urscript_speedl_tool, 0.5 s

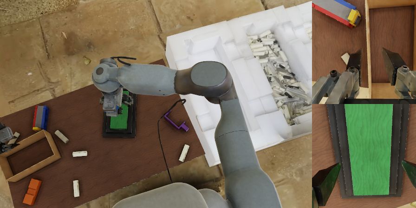R -158 1204 372, 0 100 -2, -100 0 2, 85. L -539 1147 214, 24 95 21, 46 8 -89, 28. Camera 1447, 0 95 30, 100 0 0

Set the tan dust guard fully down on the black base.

speedl(in_tool([0.001, 0.000, 0.000, 0.00, 0.00, 0.00]), a=5) # right
rq_move(39) # right
speedl(in_tool([-0.026, -0.014, 0.019, -0.08, -0.05, -0.06]), a=5) # left
rq_move(187) # left
